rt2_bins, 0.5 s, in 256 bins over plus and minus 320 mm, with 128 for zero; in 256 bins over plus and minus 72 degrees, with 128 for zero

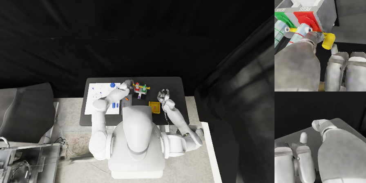R 494 -290 198, 96 -28 4, -24 -73 65, 24, tips -40 -79 197, -37 -108 195, -19 -77 100, 0 -79 94, 19 -84 81. L 598 39 102, 11 -41 -91, 96 26 0, 28, tips -43 80 196, -41 115 197, -17 76 101, 2 78 95, 22 81 85. Camera 48 -4 1268, 37 0 -93, -1 -100 -1

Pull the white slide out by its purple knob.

0 128 128 128 128 128 128 183 128 128 128 128 128 128 128 128 128 128 128 128 128 128 128 128 128 133 128 128 128 167 128 128 128 128 128 128 128 128 128 128 128 128 128 128 128
